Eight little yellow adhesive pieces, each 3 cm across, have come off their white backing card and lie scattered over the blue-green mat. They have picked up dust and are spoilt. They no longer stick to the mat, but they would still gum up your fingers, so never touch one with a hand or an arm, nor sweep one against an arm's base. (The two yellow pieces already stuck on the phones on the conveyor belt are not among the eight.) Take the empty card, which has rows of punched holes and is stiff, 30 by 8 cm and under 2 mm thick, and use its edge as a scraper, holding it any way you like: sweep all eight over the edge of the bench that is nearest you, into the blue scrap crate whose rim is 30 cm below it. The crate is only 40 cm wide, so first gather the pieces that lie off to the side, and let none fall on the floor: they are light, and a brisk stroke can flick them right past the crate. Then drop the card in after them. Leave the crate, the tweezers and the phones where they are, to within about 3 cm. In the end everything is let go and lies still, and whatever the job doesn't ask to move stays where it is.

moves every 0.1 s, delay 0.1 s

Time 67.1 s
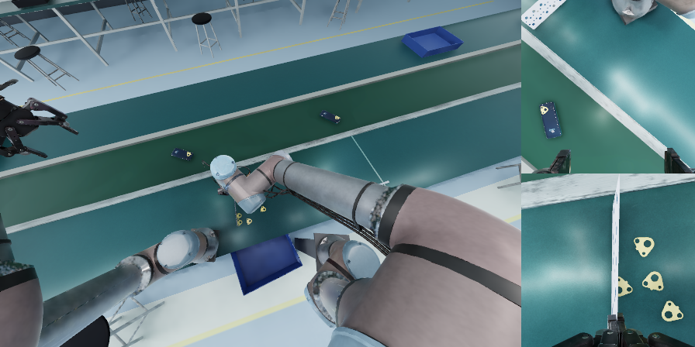C568 R460677296490599498598510519002 L350587309500600500446500416088

R496486500
R497491500
R497495501
R498497501
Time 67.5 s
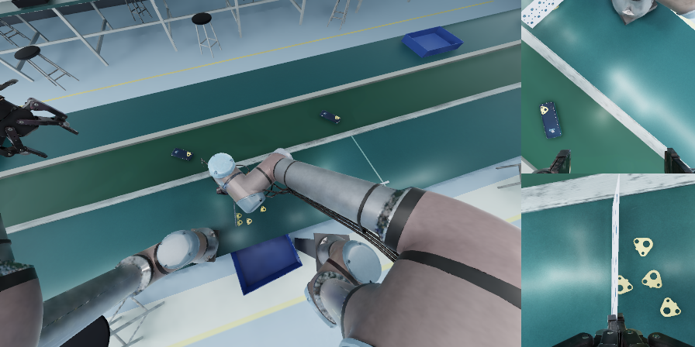C568 R459674296490599498598510518002 L350587309500600500446500416088

R498498501
R499498501
hold
hold
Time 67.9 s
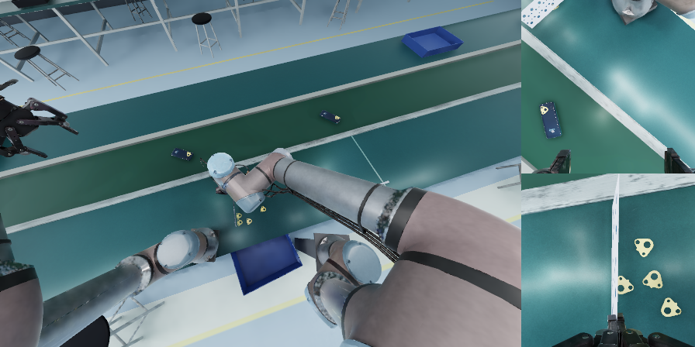C568 R459673296490599498598510518002 L350587309500600500446500416088

hold
R500500501500502500499
R500501504500506500499
R501501510500512499499
R501501516499518499499
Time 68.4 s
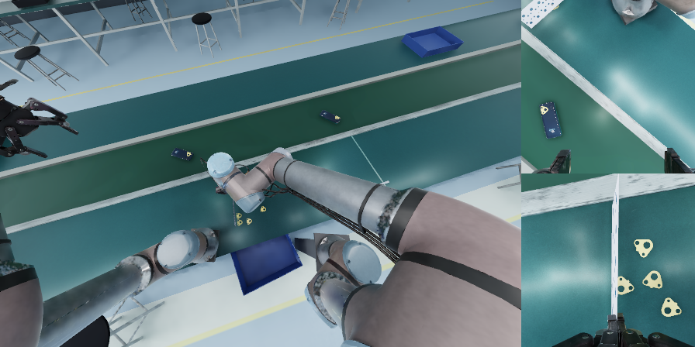C568 R459673296490599498598510516002 L350587309500600500446500416088

R502501523499526499499
R503502529499532498499
R504502534499538498499
R505502539499543498499
